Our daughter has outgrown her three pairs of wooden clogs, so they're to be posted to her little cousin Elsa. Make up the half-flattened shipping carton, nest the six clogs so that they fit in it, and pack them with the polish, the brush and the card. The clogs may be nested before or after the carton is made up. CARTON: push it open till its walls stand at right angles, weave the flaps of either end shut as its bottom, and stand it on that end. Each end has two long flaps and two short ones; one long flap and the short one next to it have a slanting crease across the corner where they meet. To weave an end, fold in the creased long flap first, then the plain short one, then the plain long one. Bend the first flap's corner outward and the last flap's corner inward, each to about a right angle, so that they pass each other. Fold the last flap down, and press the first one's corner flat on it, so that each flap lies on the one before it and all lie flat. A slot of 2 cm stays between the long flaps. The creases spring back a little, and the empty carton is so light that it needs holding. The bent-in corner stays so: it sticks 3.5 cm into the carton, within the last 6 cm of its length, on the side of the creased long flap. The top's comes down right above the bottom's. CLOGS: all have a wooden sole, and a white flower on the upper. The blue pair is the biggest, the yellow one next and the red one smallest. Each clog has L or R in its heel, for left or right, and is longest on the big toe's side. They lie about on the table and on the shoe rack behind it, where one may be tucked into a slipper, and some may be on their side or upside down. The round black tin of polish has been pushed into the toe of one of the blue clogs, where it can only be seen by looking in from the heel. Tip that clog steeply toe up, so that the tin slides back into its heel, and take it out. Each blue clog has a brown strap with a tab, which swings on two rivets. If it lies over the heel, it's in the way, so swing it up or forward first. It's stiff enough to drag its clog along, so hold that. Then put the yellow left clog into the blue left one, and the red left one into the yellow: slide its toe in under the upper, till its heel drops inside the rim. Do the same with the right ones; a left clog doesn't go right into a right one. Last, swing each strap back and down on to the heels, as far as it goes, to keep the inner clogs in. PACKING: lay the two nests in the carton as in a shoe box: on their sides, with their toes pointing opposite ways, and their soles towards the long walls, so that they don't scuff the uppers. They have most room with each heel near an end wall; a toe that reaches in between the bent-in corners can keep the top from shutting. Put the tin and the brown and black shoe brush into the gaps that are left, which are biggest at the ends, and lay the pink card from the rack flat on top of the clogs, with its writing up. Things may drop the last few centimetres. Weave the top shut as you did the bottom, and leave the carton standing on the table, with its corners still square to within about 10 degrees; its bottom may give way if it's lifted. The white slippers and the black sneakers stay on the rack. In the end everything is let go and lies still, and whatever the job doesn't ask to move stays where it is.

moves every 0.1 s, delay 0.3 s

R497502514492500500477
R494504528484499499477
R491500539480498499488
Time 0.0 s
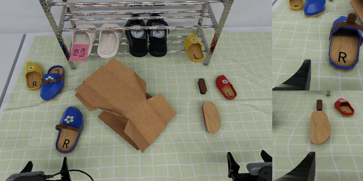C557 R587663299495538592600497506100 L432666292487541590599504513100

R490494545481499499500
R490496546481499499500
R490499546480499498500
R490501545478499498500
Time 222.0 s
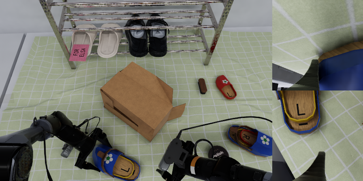C557 R525673296448579533550497586078 L473690300557578474539501592082

R526503516498506499500
R526503516498505499500
R529503519498506499500
R533501525498507500500
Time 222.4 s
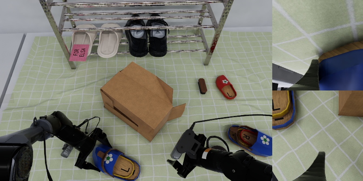C557 R534673303451579537557497582078 L473690300557578474539501592082

R523501519498505500500
R522501520498505500500
R526502523498506500500
R531502527498508500500
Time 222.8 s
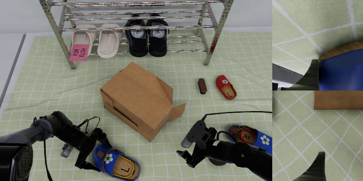C557 R543673311455580539563497578078 L473690300557578474539501592082

R523502519498505500500
R522502519498505500500
R525502522497506500500
R530502527497508500500
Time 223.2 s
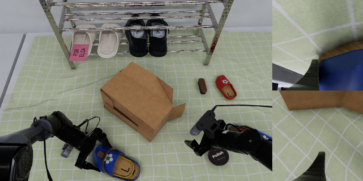C557 R552673319458580542569498573078 L473690300557578474539501592082

R523502520498506500500
R523502519498505500500
R526503521497506500500
R531502527497507500500
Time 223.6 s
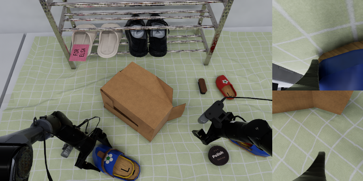C557 R560673328462581545574498567078 L473690300557578474539501592082

R523502519498505500500
R524503519497505500500
R526504520497506500500
R531503526497507500500
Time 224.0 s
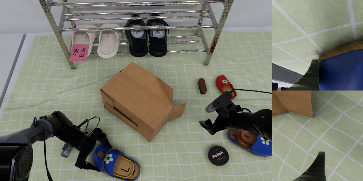C557 R568673336466581547579499561078 L473690300557578474539501592082

R524503518497506500500
R524503518497506500500
R527503520497506500500
R532503526497508500500
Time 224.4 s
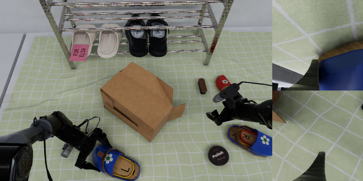C557 R577674344469582548583499555078 L473690300557578474539501592082

R525503518497506500500
R524504518497506500500
R527504520497507500500
R530503524497508500500
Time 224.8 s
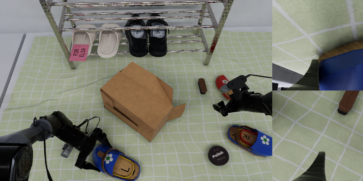C557 R585674353473583549587499549078 L473690300557578474539501592082

R525503518497507501500
R522503514497506501500
R519503512497505501500
R518503511497505500500
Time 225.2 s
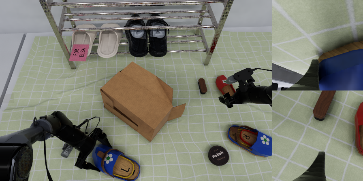C557 R593674361477584550590499543078 L473690300557578474539501592082

R515503509497504500500
R513503507498503500500
R511503505498503500500
R510503504498503500500
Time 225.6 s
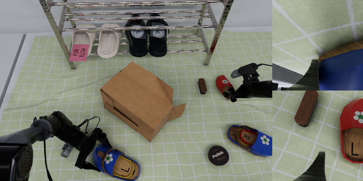C557 R598675366479584549592500539078 L473690300557578474539501592082

R510502504498503500500
R510502503498502501500
R510503503498502501500
R508503501
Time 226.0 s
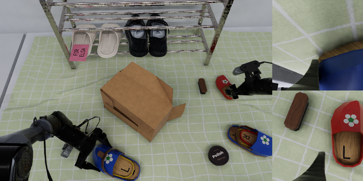C557 R601675369481585550593500536078 L473690300557578474539501592082

R505502500
R503502498
R503502498
R503502498
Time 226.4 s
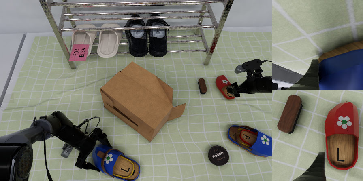C557 R603675370481585549594501535078 L473690300557578474539501592082

R503502498
R502502498
R501501498
hold
hold
